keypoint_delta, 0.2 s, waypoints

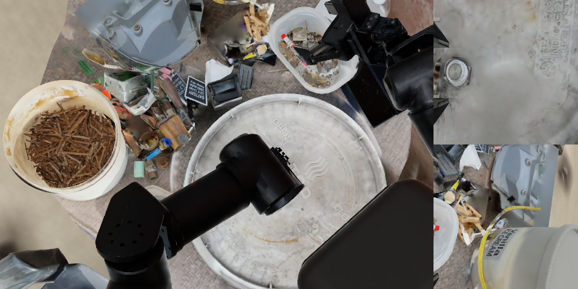R 182 1035 491, -64 62 45, 58 1 81, 107. L 103 1156 217, 13 98 18, -62 -6 78, 60. Camera 1202, 0 97 23, 100 0 0

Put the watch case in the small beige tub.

L501506499498501496498500507
